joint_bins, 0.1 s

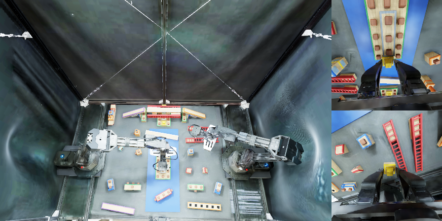R joints -28 -22 47 1 58 -6, 102 -263 112, 4 8 -100, 94 -35 1, 30. L joints 4 28 -5 0 67 93, 39 -1 58, -1 -1 -100, -1 100 -1, 30. Camera -248 -11 1233, 45 0 -89, 1 -100 1

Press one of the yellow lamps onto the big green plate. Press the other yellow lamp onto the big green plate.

128 128 128 128 128 128 0 128 130 128 128 129 128 0
